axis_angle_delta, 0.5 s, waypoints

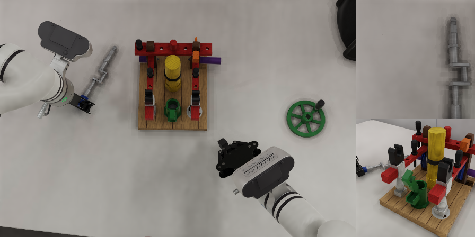R 334 -57 59, 60 50 -62, 64 -77 0, 0. L 404 248 14, 16 -7 -98, -37 -93 0, 15. Camera 105 10 1018, 27 3 -96, 10 -99 0

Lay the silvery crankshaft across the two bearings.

right position: 0.0 0.0 0.0; rotation: 0.62 0.69 -0.39 0.1
left position: -0.3 -0.2 2.3; rotation: 0.02 0.08 -1.00 1.1; gripper: 0.0
